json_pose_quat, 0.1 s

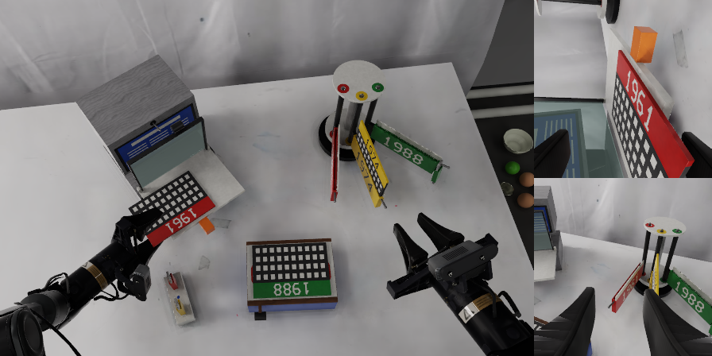R 235 -219 309, 92 30 -25, 31 -95 1, 34. L 367 206 109, 68 -66 -31, -24 20 -95, 78. Camera 3 7 944, 47 -3 -88, -11 -99 -2
{"right": {"position": [0.235, -0.219, 0.309], "rotation": [0.094, -0.780, -0.127, -0.606], "gripper": 0.034}, "left": {"position": [0.367, 0.206, 0.109], "rotation": [0.222, -0.325, 0.741, -0.544], "gripper": 0.078}}

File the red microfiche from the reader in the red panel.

{"right": {"rotation": [0.094, -0.780, -0.127, -0.605]}, "left": {"position": [0.373, 0.204, 0.113], "rotation": [0.230, -0.319, 0.745, -0.538], "gripper": 0.079}}
